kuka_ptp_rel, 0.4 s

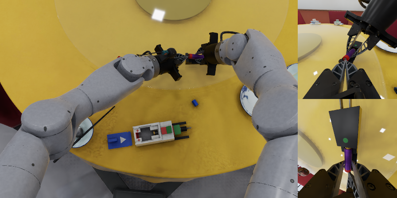R joints -8 -67 -51 -39 -121 18 -36, 595 -186 64, 30 43 -85, -94 -1 -33, 17. L joints 34 -88 3 -33 -66 -4 -16, 582 -142 64, 51 -73 -46, -82 -58 1, 0. Camera 130 -48 940, 31 3 -95, 8 -100 0

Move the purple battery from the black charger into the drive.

R: PTP_REL {A1 -0.99, A2 2.20, A3 1.58, A4 0.03, A5 1.66, A6 4.21, A7 0.49}
R: GRIP(2.6)
L: PTP_REL {A1 0.00, A2 0.02, A3 0.00, A4 -0.06, A5 0.00, A6 0.02, A7 0.03}
